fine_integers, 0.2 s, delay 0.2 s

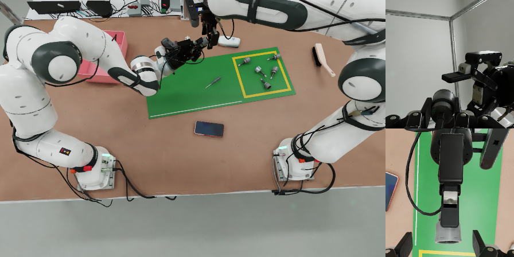R 419 -66 381, -2 6 -100, 98 22 -1, 76. L 424 -46 366, 14 -83 54, -9 53 84, 32. Camera -174 26 1018, 31 -2 -95, -4 -100 1
41929,-6604,38124,-19327,-24079,-504,7624,42372,-4640,36563,9967,844,1520,3182

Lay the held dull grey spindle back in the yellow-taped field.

42577,-5903,37747,-19351,-24233,-445,7583,42390,-4647,36566,9970,850,1514,0
